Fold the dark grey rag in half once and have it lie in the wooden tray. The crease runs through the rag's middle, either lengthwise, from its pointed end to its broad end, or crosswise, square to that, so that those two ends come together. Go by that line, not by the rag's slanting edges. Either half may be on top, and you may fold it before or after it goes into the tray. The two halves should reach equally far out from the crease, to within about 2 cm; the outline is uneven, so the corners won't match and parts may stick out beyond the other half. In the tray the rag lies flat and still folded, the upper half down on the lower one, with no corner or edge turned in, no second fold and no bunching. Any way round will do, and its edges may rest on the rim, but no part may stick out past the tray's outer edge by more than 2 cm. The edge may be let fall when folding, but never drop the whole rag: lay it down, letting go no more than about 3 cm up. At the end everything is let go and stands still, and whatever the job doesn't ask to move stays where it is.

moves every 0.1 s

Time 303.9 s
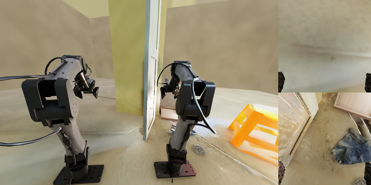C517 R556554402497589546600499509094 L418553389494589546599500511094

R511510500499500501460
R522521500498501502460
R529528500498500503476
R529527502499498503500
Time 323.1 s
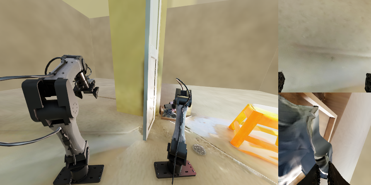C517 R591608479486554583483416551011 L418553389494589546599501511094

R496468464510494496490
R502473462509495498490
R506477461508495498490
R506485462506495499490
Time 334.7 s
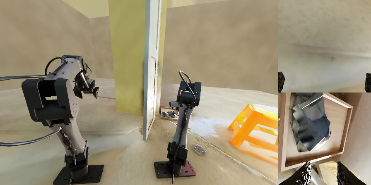C517 R594594445492569572501428570032 L418553389494589546599501511094

R487506488478512514500
R488520487482509512500
R489530485484506510500
R492527490488504508500
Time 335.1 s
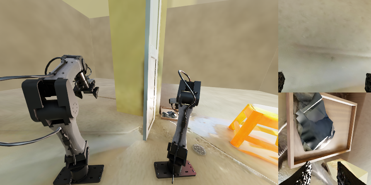C517 R593591443493577564512437577032 L418553389494589546599501511094

R493522494491503506500
R493519496492502506500
R493517496493502505500
R493517497493502505500
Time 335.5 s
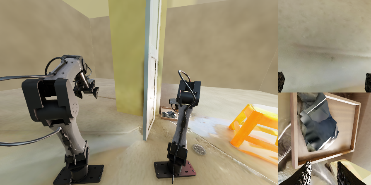C517 R592592443493578562514439578032 L418553389494589546599501511094

R493516497494502505500
R493516497494501505500
R493516498494501505500
R493516498494501505500
R493516497494501505500
R493516498494501505500
R493516497494501505500
R493516497494501505500
R493516498494501505500
R493516497494501505500
R493516497494501505500
R493516497494501505500
R493516498494501505500
R493516498494501505500
R493514498495501504500
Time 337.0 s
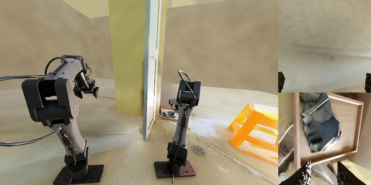C517 R592593442492579561515440579032 L418553389494589546599501511094

R494510498496501504500
R494509499496501503500
R494509499496501503500
R494509499496501503500
R495509499496501503500
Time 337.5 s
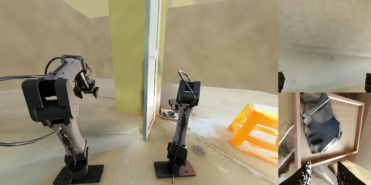C517 R592594442492579561515441579032 L418553389494589546599501511094

R495509498496501503500
R496509498496501503500
R498517501503497501522
R501524504509492499522
R503531506515488498512
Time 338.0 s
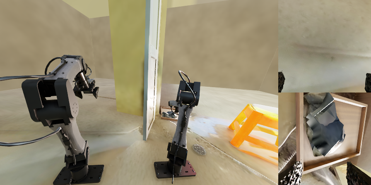C517 R591599442490578562513439578054 L418553389494589546599501511094

R505526510521486496500
R509520516526485496500
R508519518527483496500
R506520521528482497500
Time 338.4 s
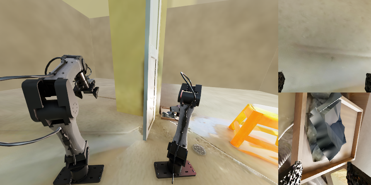C517 R594607443484565574504426567054 L418553389494589546599501511094

R503521521528482498500
R498516524524485498500
R494510524519488498500
R492504523514491498500
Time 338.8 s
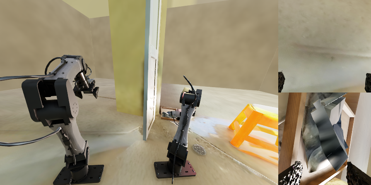C517 R596615449477551583498415552054 L418553389494589546599501511094

R492502518510493499500
R491503516507495500500
R491502516505496500500
R490502516504496501500
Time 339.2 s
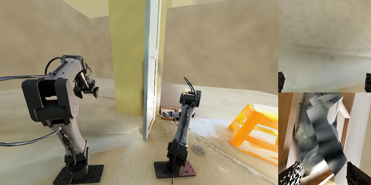C517 R596615452476547585494412547054 L418553389494589546599501511094

R490505515502497502500
R490508513501497503500
R489510512500498504500
R490511509499498504500
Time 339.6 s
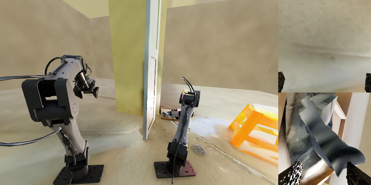C517 R596614455476545586492411544054 L418553389494589546599501511094

R490512507499498504500
R491512504498498504500
R491513503498499504500
R491512503498499504500
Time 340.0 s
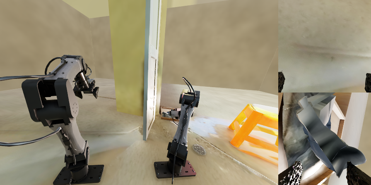C517 R595614456475544586492410543054 L418553389494589546599501511094

R491512503497499504500
R491513502497499504500
R491513502497499504500
R492513502497499504500
R492513502497499504500
R492513502497499504500
R492513502497499504500
R492513502497499504500
R492513501497499504500
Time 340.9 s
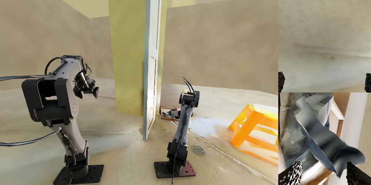C517 R595614457475543587492410543054 L418553389494589546599501511094

R492513499497499503500
R492513497496499503500
R493513497496499503500
R493513497496499503500
R493513497496499503500
R493513496496499503500
R493513496496499503500
R493512496496499503500
R493513496496499503500
R493513496496499503500
R493513496496499503500
R493513496496499503500
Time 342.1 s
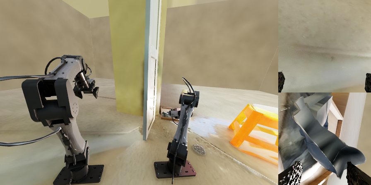C517 R595614458475542587492410542054 L418553389494589546599501511094

R493513496496499503460
R493512496496499503460
R493516494494500504463
R494523490491501504480
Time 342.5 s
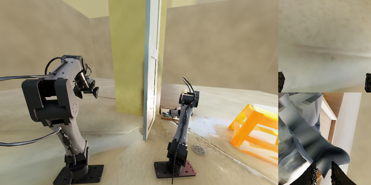C517 R595611460474539589490408537019 L418553389494589546599501511094

R493523490491501505482
R493523490491501505482
R493523490491501505482
R493523490491500505490
R493523490491500505490
R493522490491500504490
R493522490491500505490
R493522490491500505490
R493522491491500505490
R493522491491500504490
R493522490492500504490
R498523486491502505490
R504523481490503505490
R508523477490505505490
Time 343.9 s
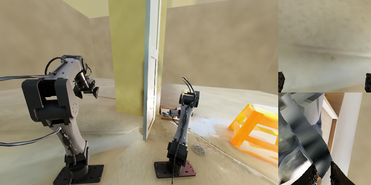C517 R596611459475539588491408539017 L418553389494589546599501511094

R510523475490505505490
R509521476491505504485
R507517480491504503487
R506515482492504502488
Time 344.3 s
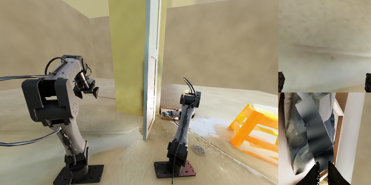C517 R598614456476541588495409541012 L418553389494589546599501511094

R508512482493504502489
R509511482494505501490
R510509481494505501490
R511507482494505500490
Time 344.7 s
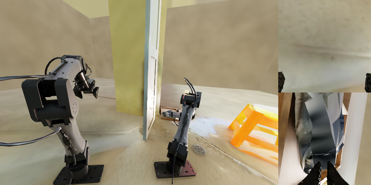C517 R599616454476543587497410544010 L418553389494589546599501511094

R510505485495504500491
R508504486495504500491
R508504487496504499491
R508503487496504499491
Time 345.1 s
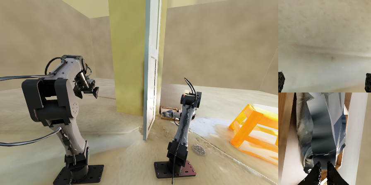C517 R599616453476544587497410544010 L418553389494589546599501511094

R508503487496504499491
R508503487496504499491
R508503487496504499491
R508503487496504499491
R507502489496503499491
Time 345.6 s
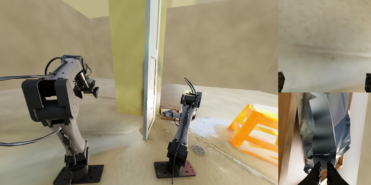C517 R599617452476544586498411545010 L418553389494589546599501511094

R506501492497503499491
R506501493497503499491
R506501494498503499491
R506501494498503500491
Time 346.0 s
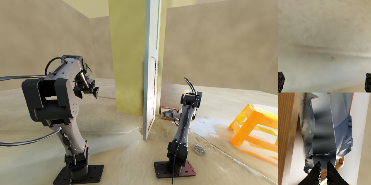C517 R599617451476545586497411546010 L418553389494589546599501511094

R506501495498502500491
R506501495498502500491
R506501495498502500491
R506501495498502500491
R511499498498505500491
R516497501498507500491
R519496504498508500491
R522495506498510500491
R525494507498511500491
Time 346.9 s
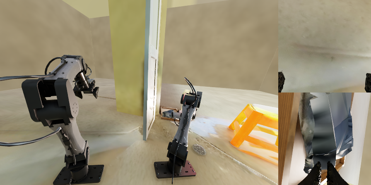C517 R599617451476546586499412547010 L418553389494589546599501511094

R524495507499510499491
R526494508499511498491
R528494509500511498491
R530493510500512497491
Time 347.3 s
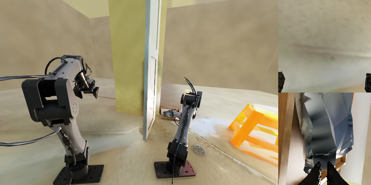C517 R600616452478547585502413549010 L418553389494589546599501511094

R531493511501512497491
R528494510501511497491
R525494509502509497491
R521494508502507497491
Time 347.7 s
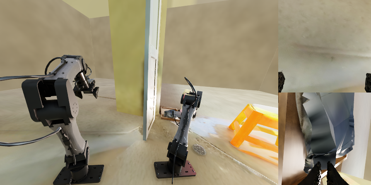C517 R603616453482549586504413550010 L418553389494589546599501511094

R520494508502506497491
R519494508503506498491
R519494508503506497491
R519494508503506497491
R519494508503506497491
R519494508503506497491
R518494508503506497491
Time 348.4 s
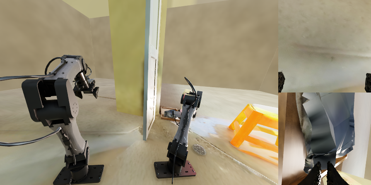C517 R603616453482549585504414550010 L418553389494589546599501511094

R518494508503505497491
R517495507503505497491
R514495507503504498491
R512495508503503498491
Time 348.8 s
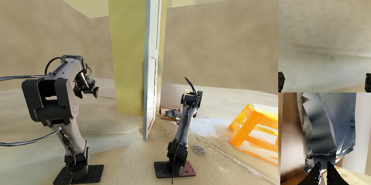C517 R605616453485550586505414551010 L418553389494589546599501511094

R511495508504502498491
R511495508504502498491
R510495508504502498491
R510494508504502498491
R510494508504502498491
R510494508504502498491
R510494508504502498491
R510494508504502498491
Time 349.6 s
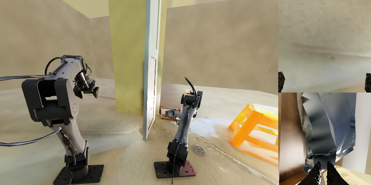C517 R606616453486549586505414551010 L418553389494589546599501511094

R509495507504502498491
R506495505503501498491
R505495504503501498491
R505494504502500498491
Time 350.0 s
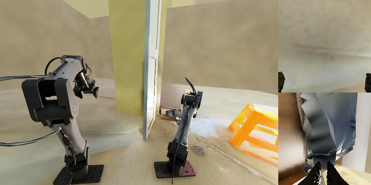C517 R606616454486549586506414550010 L418553389494589546599501511094

R505494504502500498491
R504495504502500498491
R503495503502500498491
R503495503502500498491
